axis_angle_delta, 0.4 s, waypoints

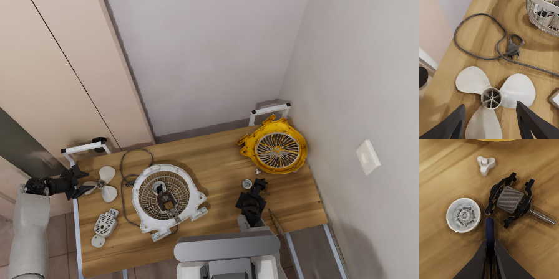R 452 -154 15, 62 -18 -77, -42 -90 -13, 10. L 536 478 97, 30 -68 -67, -92 -40 -1, 56. Camera 60 27 1429, 42 -2 -91, -8 -100 -1

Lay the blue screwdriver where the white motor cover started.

right position: -1.0 0.6 2.6; rotation: -0.17 -0.02 0.98 2.9; gripper: 0.0
left position: 0.0 0.0 0.0; rotation: -0.77 0.55 0.32 0.1; gripper: 5.6
